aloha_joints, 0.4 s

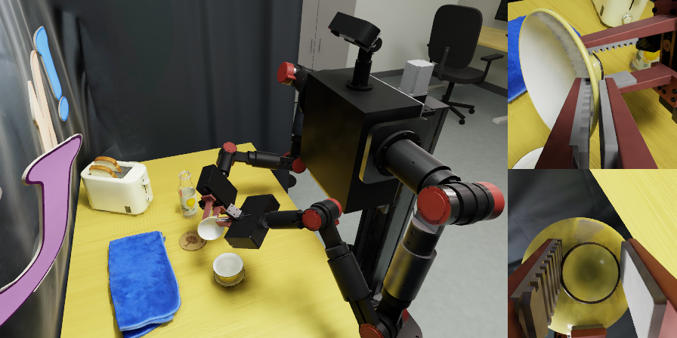R joints 108 -110 -83 -90 48 76 47, 471 7 187, 43 86 -26, -50 -1 -86, 27. L joints -100 -85 156 -135 9 75 -34, 441 43 209, 57 -67 -47, -66 -72 22, 4. Torso joints 507. Base. Head 0 57. Camera 561 710 847, -25 -79 -56, -95 30 0
[-1.737, -1.483, 2.727, -2.348, 0.160, 1.310, -0.599, 0.05, 1.892, -1.917, -1.443, -1.567, 0.835, 1.327, 0.823, 0.39, 0.507, 0.000, 0.000, 0.000, 0.000, 0.999]

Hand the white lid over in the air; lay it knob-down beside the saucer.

[-1.737, -1.483, 2.727, -2.348, 0.161, 1.310, -0.600, 0.00, 1.892, -1.917, -1.443, -1.567, 0.835, 1.327, 0.823, 0.96, 0.507, 0.000, 0.000, 0.001, 0.000, 0.997]
